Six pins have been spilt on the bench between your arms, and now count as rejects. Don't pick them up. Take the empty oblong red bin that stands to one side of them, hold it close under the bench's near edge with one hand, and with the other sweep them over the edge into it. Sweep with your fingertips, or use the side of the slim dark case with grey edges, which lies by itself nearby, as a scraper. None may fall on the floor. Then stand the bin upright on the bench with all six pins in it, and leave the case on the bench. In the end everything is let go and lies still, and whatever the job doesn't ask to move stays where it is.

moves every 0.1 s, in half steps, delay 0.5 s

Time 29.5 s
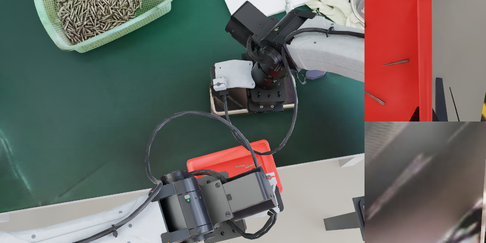C573 R510709318477597495493504600074 L494691264518598512523508403003

R497502518 L433492530498504495498
R497502518 L433492530498506495498
R501500515 L439492531498506495498
R502500511 L463492514498510495498
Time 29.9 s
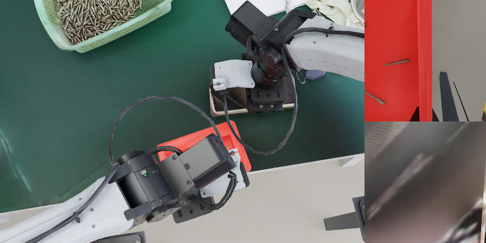C573 R510709318477597495493504600074 L482691272517598513529508405003

R503500510 L474504507498512495498
R502500507 L478514502498510493498
R502500505 L476518506498508493498
R503500503 L485514507501508492498
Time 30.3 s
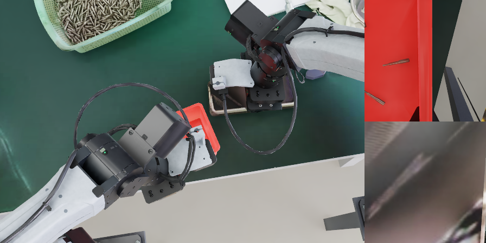C573 R509709319476597496493503600074 L469691281516598514535507407003

L493506506501508492498
L502508501500508494498
L507510498498508493498
L508514495498506493498
